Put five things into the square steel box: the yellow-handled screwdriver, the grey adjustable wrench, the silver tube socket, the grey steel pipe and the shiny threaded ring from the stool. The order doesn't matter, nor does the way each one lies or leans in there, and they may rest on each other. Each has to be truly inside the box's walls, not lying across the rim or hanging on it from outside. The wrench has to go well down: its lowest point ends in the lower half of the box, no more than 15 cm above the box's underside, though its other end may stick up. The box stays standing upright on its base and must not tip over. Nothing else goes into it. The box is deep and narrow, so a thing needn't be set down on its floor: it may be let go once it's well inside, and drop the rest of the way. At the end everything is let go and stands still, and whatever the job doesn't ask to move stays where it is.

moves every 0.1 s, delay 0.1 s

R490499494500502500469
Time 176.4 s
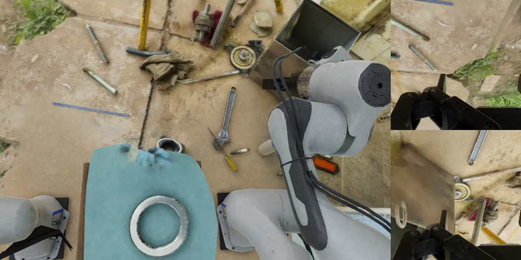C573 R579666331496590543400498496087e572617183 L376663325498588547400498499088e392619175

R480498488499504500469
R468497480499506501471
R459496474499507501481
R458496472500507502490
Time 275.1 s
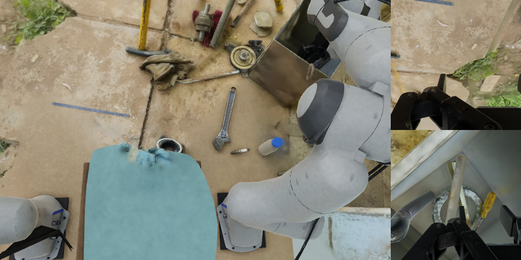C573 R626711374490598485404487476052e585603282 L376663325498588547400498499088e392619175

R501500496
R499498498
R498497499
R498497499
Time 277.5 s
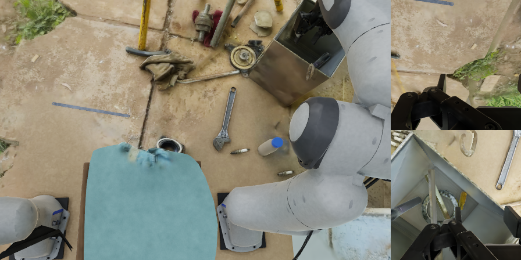C573 R606674371494597478400493493057e578597272 L376663325498588547400498499088e392619175

R468505468495504498500
R463508464494505498500
R469506470495504498500
R470510470496504498500
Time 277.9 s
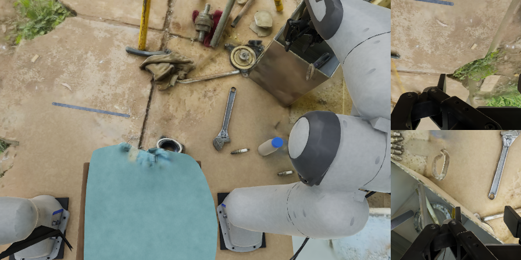C573 R598676364495596474400494497057e576595266 L376663325498588547400498499088e392619175

R471515470497504498500
R469520468497505498500
R475517475498504498500
R475520476498504498500
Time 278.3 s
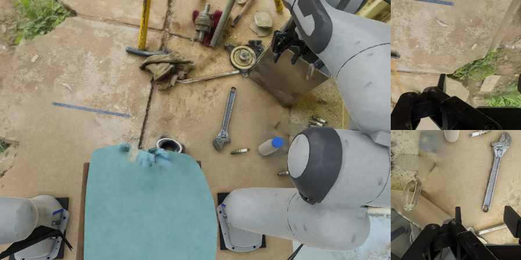C573 R590680355495595470400495501057e574593260 L376663325498588547400498499088e392619175

R475523476498504498500
R473528475498504498500
R478522480498503499500
R478524480498504499500
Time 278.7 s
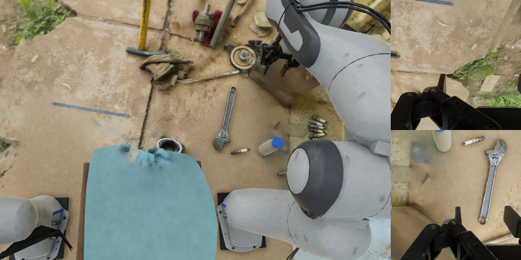C573 R583688348496594467400497504057e573592255 L376663325498588547400498499088e392619175

R478526480498504499500
R475531479498505499500
R478524483499504500500
R478526484498505501500
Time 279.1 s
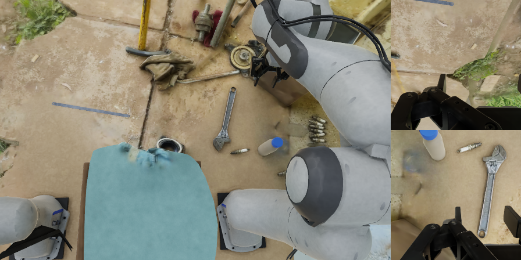C573 R578697342497593464400500507057e572592253 L376663325498588547400498499088e392619175

R477528484498505501500
R475533483497506502500
R477526487498505502500
R477529489498506502500
